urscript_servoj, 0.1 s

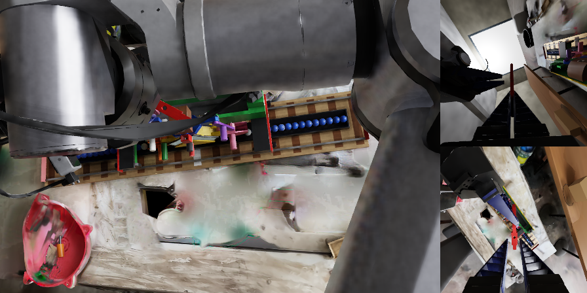R joints -93 -43 65 -118 -76 90 -56, 347 -18 334, 29 13 -95, 86 -47 19, 27. L joints -25 41 -22 -89 -52 -60 108, 373 14 315, 6 -99 -12, 30 13 -95, 8. Camera 142 -205 855, 26 17 -95, 3 -99 -17
servoj([-1.6193, -0.7553, 1.1280, -2.0595, -1.3300, 1.5768, -0.9809]) # right
rq_move(189) # right
servoj([-0.4314, 0.7075, -0.3902, -1.5488, -0.9128, -1.0405, 1.8847]) # left
rq_move(235) # left

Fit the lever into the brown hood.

servoj([-1.6582, -0.7786, 1.0829, -2.0869, -1.3917, 1.6147, -0.9635]) # right
rq_move(255) # left
